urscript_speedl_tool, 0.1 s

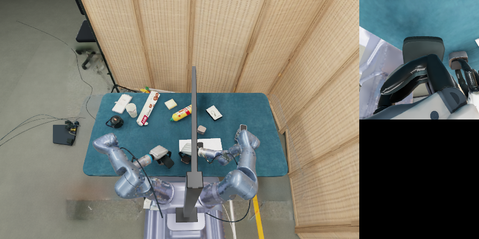R 35 1233 446, -26 82 -51, -88 1 47, 50, tips -24 94 114, -40 136 132, -35 80 77, -48 80 63, -63 77 56. L -101 1186 416, 44 81 -39, 66 0 75, 46, tips 13 96 110, 33 137 133, 34 76 83, 44 79 65, 61 78 58. Camera 1266, -1 85 53, 100 1 0

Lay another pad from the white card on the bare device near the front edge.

speedl(in_tool([0.004, 0.007, 0.003, 0.00, 0.00, 0.00]), a=5) # right
rq_move(175) # right
set_thumb([0.000, 0.000, 0.000]) # right
set_index([0.000, 0.000, 0.000]) # right
set_middle([0.000, 0.000, 0.000]) # right
set_ring([0.000, 0.000, 0.000]) # right
set_little([0.000, 0.000, 0.000]) # right
speedl(in_tool([0.000, 0.000, 0.000, 0.00, 0.00, 0.00]), a=5) # left
rq_move(182) # left
set_thumb([0.000, 0.000, 0.000]) # left
set_index([0.000, 0.000, 0.000]) # left
set_middle([0.000, 0.000, 0.000]) # left
set_ring([0.000, 0.000, 0.000]) # left
set_little([0.000, 0.000, 0.000]) # left
